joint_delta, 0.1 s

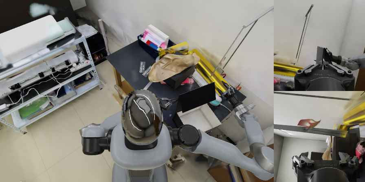R joints -152 22 88 83 145 -38 -45, 409 -596 277, 94 34 0, 3 -9 -100, 90. L joints 47 -67 32 -121 -45 13 -1, 293 -269 300, 26 -96 11, -94 -23 24, 4. Camera -198 20 1214, 53 -2 -85, -4 -100 -1

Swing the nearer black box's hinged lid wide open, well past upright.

R500500500500500500500501 L500500499499500499501496
